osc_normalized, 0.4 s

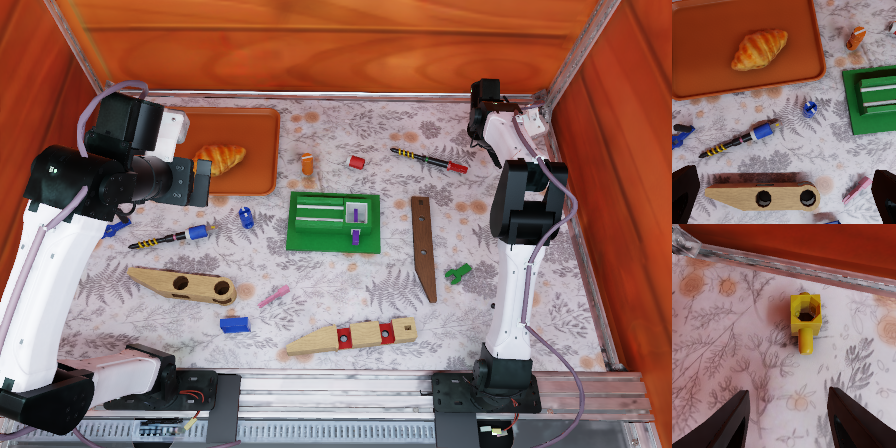R 540 -438 66, 24 -65 -72, -96 -29 -6, 44. L 274 239 332, 58 -9 -81, -16 -99 -1, 90. Camera -146 5 957, 48 -2 -88, 0 -100 3

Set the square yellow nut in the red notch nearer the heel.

[0.007, 0.000, 0.000, 0.000, -0.008, 0.000, 0.00, 0.000, 0.000, 0.000, 0.000, 0.000, 0.000, -0.99]
